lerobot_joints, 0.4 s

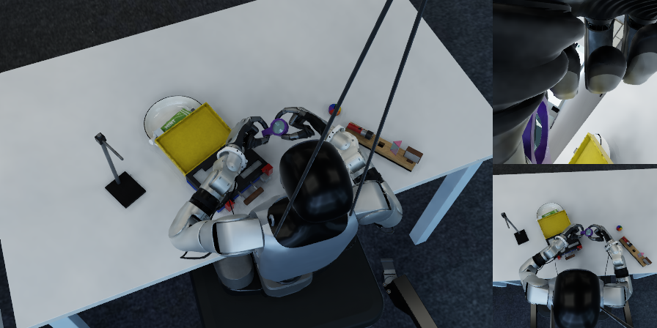R joints -2 -30 9 -16 -2 8 22, 310 -65 153, -1 100 -1, 97 1 26, 43, tips -38 67 132, -37 123 131, -32 75 77, -47 78 73, -57 80 60. L joints -24 33 -43 -17 -11 28 5, 316 -28 143, -4 -96 -27, 98 -8 15, 15, tips 14 81 129, 12 110 128, 14 82 77, 29 84 75, 42 84 66. Camera -418 243 1305, 49 -14 -86, -28 -96 0
{"right_j1.pos": -1.5, "right_j2.pos": -30.0, "right_j3.pos": 8.5, "right_j4.pos": -15.9, "right_j5.pos": -1.9, "right_j6.pos": 7.9, "right_j7.pos": 21.6, "right_grip.pos": 51, "right_thumb_x.pos": -38.1, "right_thumb_y.pos": 66.9, "right_thumb_z.pos": 132.1, "right_index_x.pos": -36.7, "right_index_y.pos": 123.3, "right_index_z.pos": 130.5, "right_middle_x.pos": -32.5, "right_middle_y.pos": 75.1, "right_middle_z.pos": 77.3, "right_ring_x.pos": -47.2, "right_ring_y.pos": 77.9, "right_ring_z.pos": 73.0, "right_little_x.pos": -56.9, "right_little_y.pos": 80.5, "right_little_z.pos": 59.7, "left_j1.pos": -23.8, "left_j2.pos": 32.7, "left_j3.pos": -42.5, "left_j4.pos": -17.3, "left_j5.pos": -10.5, "left_j6.pos": 27.8, "left_j7.pos": 4.6, "left_grip.pos": 18, "left_thumb_x.pos": 14.2, "left_thumb_y.pos": 81.1, "left_thumb_z.pos": 129.4, "left_index_x.pos": 12.0, "left_index_y.pos": 109.9, "left_index_z.pos": 128.0, "left_middle_x.pos": 13.9, "left_middle_y.pos": 81.8, "left_middle_z.pos": 76.6, "left_ring_x.pos": 29.1, "left_ring_y.pos": 83.9, "left_ring_z.pos": 74.7, "left_little_x.pos": 42.4, "left_little_y.pos": 84.4, "left_little_z.pos": 66.1}

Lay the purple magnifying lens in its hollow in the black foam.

{"right_j1.pos": -1.4, "right_j2.pos": -30.0, "right_j3.pos": 8.6, "right_j4.pos": -15.6, "right_j5.pos": -2.1, "right_j6.pos": 7.2, "right_j7.pos": 21.4, "right_grip.pos": 71, "right_thumb_x.pos": -36.4, "right_thumb_y.pos": 61.3, "right_thumb_z.pos": 133.8, "right_index_x.pos": -34.6, "right_index_y.pos": 131.6, "right_index_z.pos": 130.6, "right_middle_x.pos": -32.5, "right_middle_y.pos": 75.1, "right_middle_z.pos": 77.3, "right_ring_x.pos": -47.2, "right_ring_y.pos": 77.9, "right_ring_z.pos": 73.0, "right_little_x.pos": -56.9, "right_little_y.pos": 80.5, "right_little_z.pos": 59.7, "left_j1.pos": -23.8, "left_j2.pos": 32.7, "left_j3.pos": -42.5, "left_j4.pos": -17.2, "left_j5.pos": -10.5, "left_j6.pos": 27.8, "left_j7.pos": 4.7, "left_grip.pos": 0, "left_thumb_x.pos": 14.2, "left_thumb_y.pos": 81.1, "left_thumb_z.pos": 129.4, "left_index_x.pos": 12.0, "left_index_y.pos": 109.9, "left_index_z.pos": 128.0, "left_middle_x.pos": 14.0, "left_middle_y.pos": 81.8, "left_middle_z.pos": 76.6, "left_ring_x.pos": 29.1, "left_ring_y.pos": 83.9, "left_ring_z.pos": 74.7, "left_little_x.pos": 42.4, "left_little_y.pos": 84.4, "left_little_z.pos": 66.2}
